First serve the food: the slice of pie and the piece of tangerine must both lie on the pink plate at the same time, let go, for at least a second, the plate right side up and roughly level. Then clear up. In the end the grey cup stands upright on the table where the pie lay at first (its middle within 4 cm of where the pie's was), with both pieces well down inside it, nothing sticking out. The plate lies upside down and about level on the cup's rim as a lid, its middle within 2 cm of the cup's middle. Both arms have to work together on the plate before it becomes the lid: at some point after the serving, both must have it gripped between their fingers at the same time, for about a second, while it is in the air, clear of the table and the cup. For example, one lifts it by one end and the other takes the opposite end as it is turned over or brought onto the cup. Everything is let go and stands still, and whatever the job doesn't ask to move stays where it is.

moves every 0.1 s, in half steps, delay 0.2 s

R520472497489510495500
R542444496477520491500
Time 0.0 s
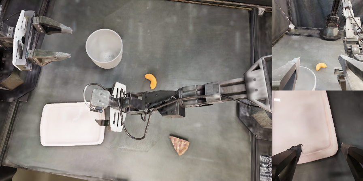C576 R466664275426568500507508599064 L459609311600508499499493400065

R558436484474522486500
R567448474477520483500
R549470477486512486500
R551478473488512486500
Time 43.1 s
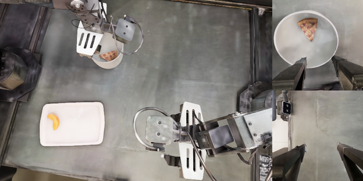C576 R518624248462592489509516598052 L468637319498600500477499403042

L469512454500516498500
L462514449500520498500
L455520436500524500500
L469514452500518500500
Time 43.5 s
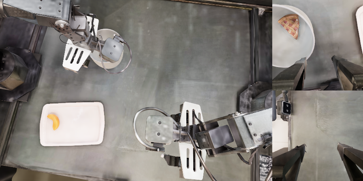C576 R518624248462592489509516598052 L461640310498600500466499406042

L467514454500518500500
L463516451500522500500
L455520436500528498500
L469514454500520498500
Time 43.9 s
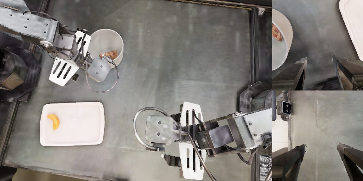C576 R518624248462592489509516598052 L456643302498600500456499410042

L469516456500520500500
L463520451500524500500
L460520443500528500500
L457522437500532500500
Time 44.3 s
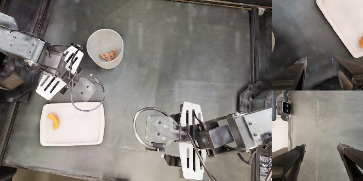C576 R518624248462592489509516598052 L448646292499600500442499419042

L455522438500532500500
L460520445500530500500
L460518447500530500500
L462520449500528500500
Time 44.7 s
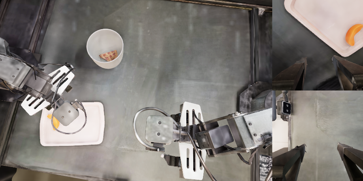C576 R518624248462592489509516598052 L441649281499600500427500432042

L463520451500528500500
L475514467500518500500
L480512475500514500500
L482512476500512502500
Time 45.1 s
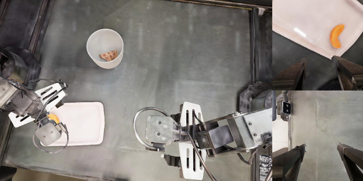C576 R518624248462592489509516598052 L435652273500600500417500445042

L482512474500514502500
L483512478502512502500
L486512484502510502500
L486512486502508502500
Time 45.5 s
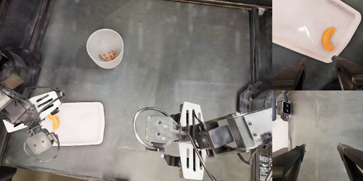C576 R518624248462592489509516598052 L432653269501600499413500451042

L488512488502506502500
L488512486502506502500
L488512488502506502500
L493508491
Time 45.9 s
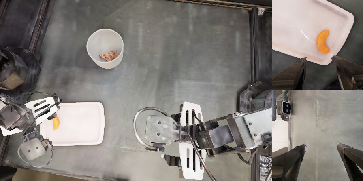C576 R518624248462592489509516598052 L430653267501600499410500456042

L496508499
L498508500
L498506500
L498506500
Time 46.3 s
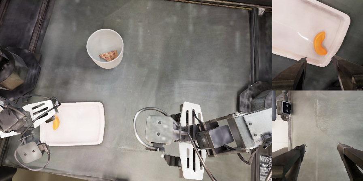C576 R518624248462592489509516598052 L429654266501600499409500458042

L498506500
L498506500
hold
hold
hold
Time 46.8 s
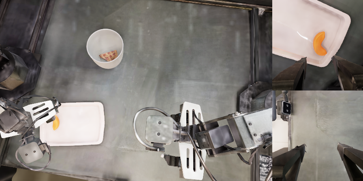C576 R518624248462592489509516598052 L429655266500600500410500457042

hold
L502524502500496500505
L503544504500494500505
L503540506500494500500
L503536504
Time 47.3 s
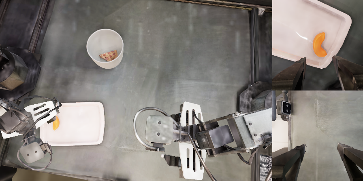C576 R518624248462592489509516598052 L429658266500600500410500456045

L503534506500494500500
L505534505
L505524505
L505520505
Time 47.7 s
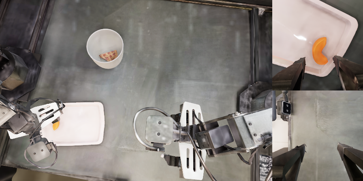C576 R518624248462592489509516598052 L429664266500600500411500455046

L503518506
L503518506
L505516503
L503516506
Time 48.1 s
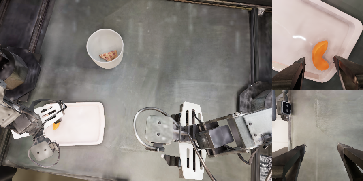C576 R518624248462592489509516598052 L429668266500600500411500454046

L503516506
L503510506
L505506505
L503502506
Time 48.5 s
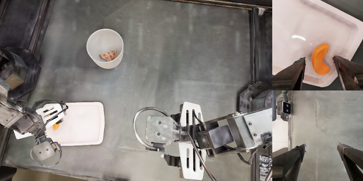C576 R518624248462592489509516598052 L429670266500600500411500454046

L505500505
L503500506
L503500506
L503500504
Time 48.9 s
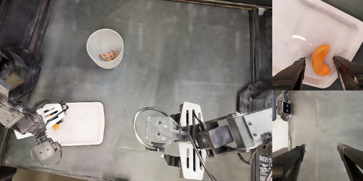C576 R518624248462592489509516598052 L429670266500600500411500454046

hold
hold
hold
hold
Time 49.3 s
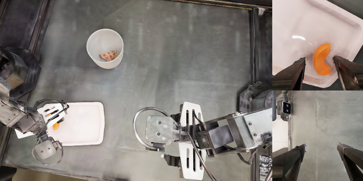C576 R518624248462592489509516598052 L429670266500600500412500453046

L500500500500500500494
L500500500500500500494
L500500500500500500488
L500500500500500500488
L500500500500500500488
L500500500500500500488
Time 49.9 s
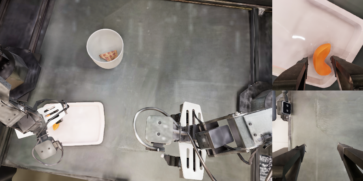C576 R518624248462592489509516598052 L429670266500600500412500453034

L500500500500500500488
L500500500500500500488
L500500500500500500488
L500500500500500500494
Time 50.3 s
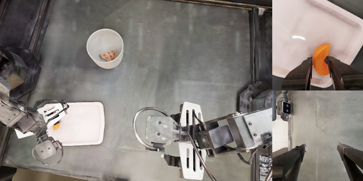C576 R518624248462592489509516598052 L429670266500600500412500453022

L500500500500500500494
L500500500500500500494
L500500500500500500504
hold
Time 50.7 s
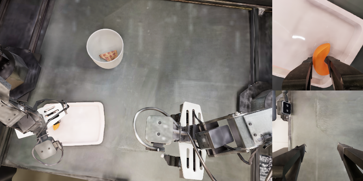C576 R518624248462592489509516598052 L429670266500600500412500453021

hold
L503454504
L505410507498498500500
L531394530495490495500
L554402553493482491500
L560424564493480491500
L557440559493482491500
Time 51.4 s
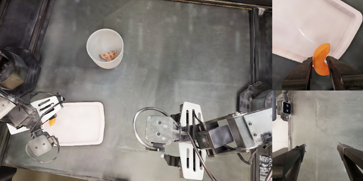C576 R518624248462592489509516598052 L432656272501600499414500449021

L552448551495484491500
L537464531497490492500
L539464533497490494500
L544462540497490494500
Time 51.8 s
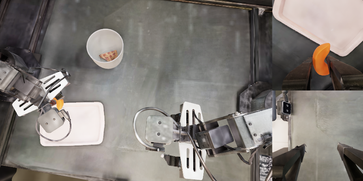C576 R518624248462592489509516598052 L440648283505600497421502439021

L554456555497484492500
L540466537499490494500
L539470535499490496500
L546470542500492498500
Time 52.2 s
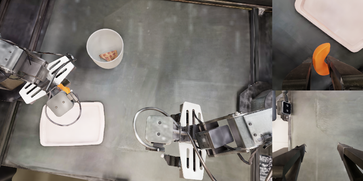C576 R518624248462592489509516598052 L446644291507600497426504433021

L555468559502488500500
L540476541500490500500
L540480541500492500500
L547482548500492502500
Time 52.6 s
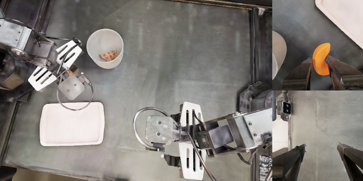C576 R518624248462592489509516598052 L453640300507600499430504428021

L555482561503490504500
L540486543500494502500
L542488542500496502500
L549488548501496504500
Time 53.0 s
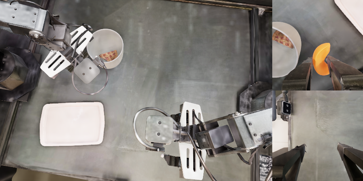C576 R518624248462592489509516598052 L459638309505600500434503425021

L555490557501494504500
L542490542
L535490535500498502500
L535490531
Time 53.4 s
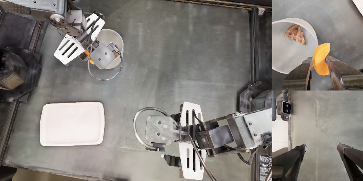C576 R518624248462592489509516598052 L466638317502600500437501423021

L533492530500500500500
L530490526
L525490521500498500500
L523490517
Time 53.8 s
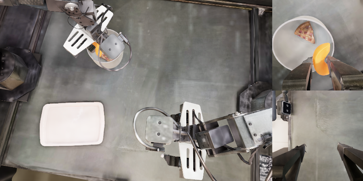C576 R518624248462592489509516598052 L470638322500600500437500422021

L520490515
L520490515
L518490514
L518490514
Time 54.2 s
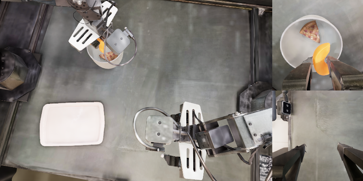C576 R518624248462592489509516598052 L472638325499600500438500422021

L516490510
L513490506
L510490503
L510490501
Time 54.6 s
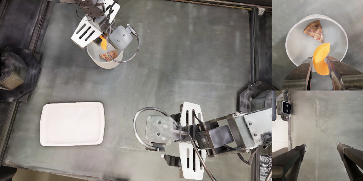C576 R518624248462592489509516598052 L473638327499600500438499421021

L508490501
L510490501
L506492499
L504496499
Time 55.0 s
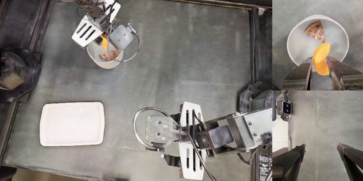C576 R518624248462592489509516598052 L474637327499600501438500422021

hold
hold
hold
hold
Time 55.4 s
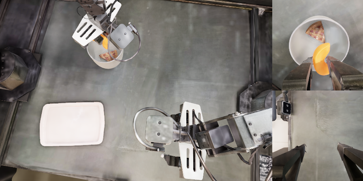C576 R518624248462592489509516598052 L474637327500600501438500422021

L502530498
L503560495
L499570494
L495574495
L493572495
L493568495
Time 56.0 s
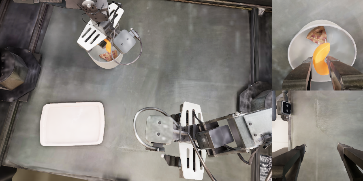C576 R518624248462592489509516598052 L476646327501600501438501422021

L493546495
L491538495
L491536495
L491536495
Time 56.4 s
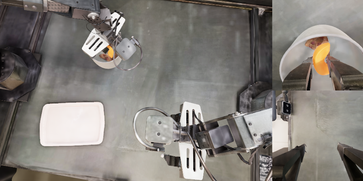C576 R518624248462592489509516598052 L476654327501600501437501422021

L489530495
L489526495
L491526495
L489526495
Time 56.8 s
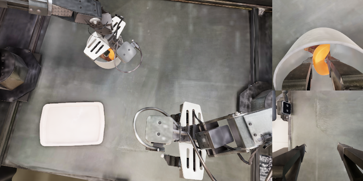C576 R518624248462592489509516598052 L476659327501600501437501422021

L492524497
L490520497
L490516497
L489510495
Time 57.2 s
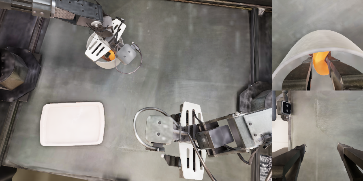C576 R518624248462592489509516598052 L477661327501600501437501422021

L489508495
L489506495
L489506495
L489506495
L493504497
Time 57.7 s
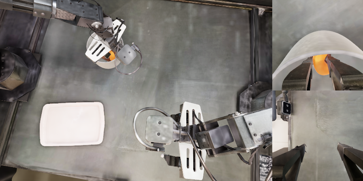C576 R518624248462592489509516598052 L476662327501600501437501422021

L498502498
hold
hold
hold
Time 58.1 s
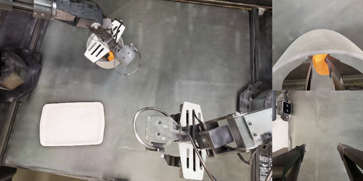C576 R518624248462592489509516598052 L475663327500600501438500422021

R500500500500500500494 L500500498498500500514
R500500500500500500494 L500500498498500500512
R500500500500500500488 L500500500500500500508
R500500500500500500488
R500500500500500500491
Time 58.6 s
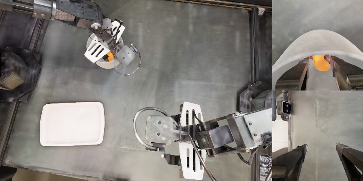C576 R518624248462592489509516598043 L475663327500600500438500422032

hold
hold
hold
hold
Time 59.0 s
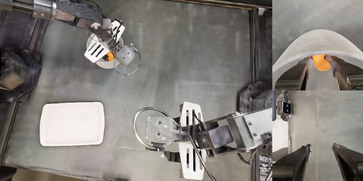C576 R518624248462592489509516598035 L475663327500600500438500422032

R485504524504502497500 L500470500
R468508547505504495500 L500440500
R457510567507508495500 L506412501
R467506553504508497500 L510430503
R467506551504506497500 L510430501
R461508556505504495500 L512420500
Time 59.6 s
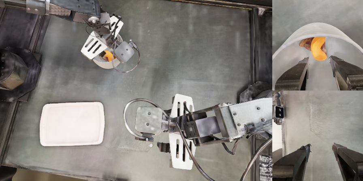C576 R513625256464593492512513598035 L474654327498600500438499422032

R455510569505506493500 L512406500
R469506553503506495500 L510430499
R467504553 L492438503501496492500
R460506558504502497500 L475436508503490490500
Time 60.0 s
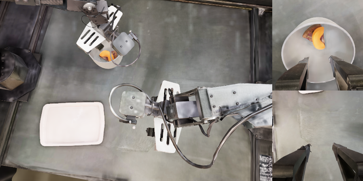C576 R507627265467594496515510598035 L474643327498600500438499422032

R456508571505504495500 L465430513502488488500
R454508577503506495500 L446448518502482486500
R454506575504504497500 L431464526504478483500
R456506575 L427474529505476481500
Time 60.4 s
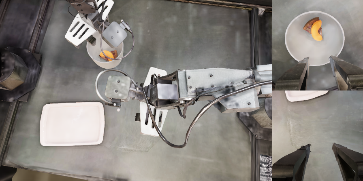C576 R500629274469595498515507599035 L468633328504600502442504419032

R454506575504502499500 L431478528505476481500
R452506575 L433480526505476479500
R454504573504500499500 L437482525505476479500
R454506575 L443484522505476479500
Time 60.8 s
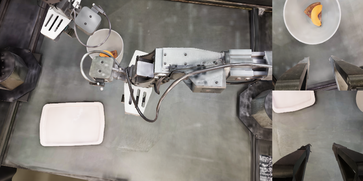C576 R492631286471596500515505599035 L455628331515599506454512412032

R456504573504500501500 L447486522505476479500
R459500570 L452490521505478481500
R473496550 L468494517504484487500
R476496542503500504500 L476498514503488490500
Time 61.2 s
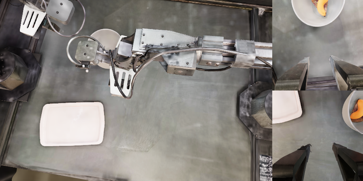C576 R484634297471596502514503599035 L445625334527595512468521407032

R477496538 L482498513503488492500
R479494535503498504500 L482498513503488492500
R483492535 L486498512501490494500
R486492530 L488500512501490494500
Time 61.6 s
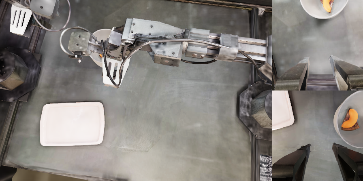C576 R479635303471596502513501599035 L441623336533593516475525406032

R490492526 L490502512501490496500
R491492523501500504500 L493502509501492496500
R491490525 L493502509499494496500
R490490526 L493502509499494496500
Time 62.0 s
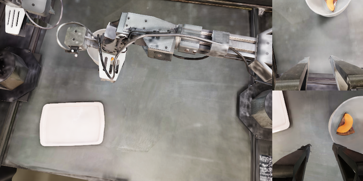C576 R477635306470595502512501599035 L439623337536592518479527406032

R491490523503500504500 L493502509500492498500
R496488517 L499504506
R498486512 L501506506
R499486510 L503506504
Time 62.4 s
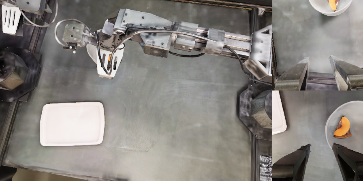C576 R476636308470595503511501599035 L437622337538590520483528406032

R499488510 L503506504
R499486510 L503504506
R499490510 L503504504
R501492506 L503502504
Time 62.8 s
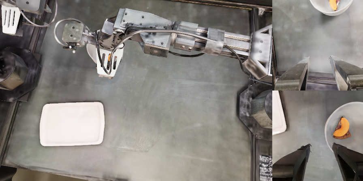C576 R476635309469595503511501599035 L437622337538591520483528405032

R500492502
R500492500
R500492500
R500492498
